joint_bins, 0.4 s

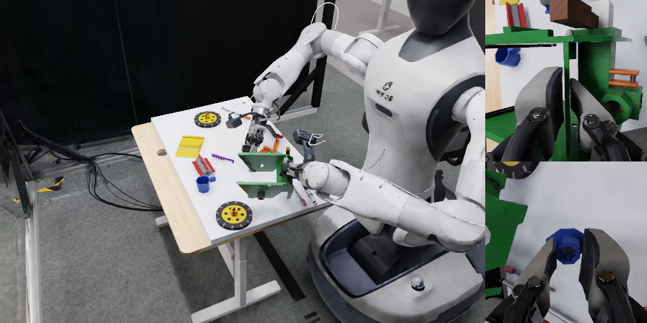R joints -134 -5 109 -113 22 9 32, 395 -300 105, 50 47 -73, 2 -85 -53, 19. L joints 42 -61 -19 -98 70 -35 -9, 365 -109 180, 3 -88 -47, -87 21 -44, 4. Camera 880 695 971, -32 -71 -63, -91 41 0

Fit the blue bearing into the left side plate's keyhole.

127 91 132 114 149 133 117 0 128 128 128 128 128 128 128 0
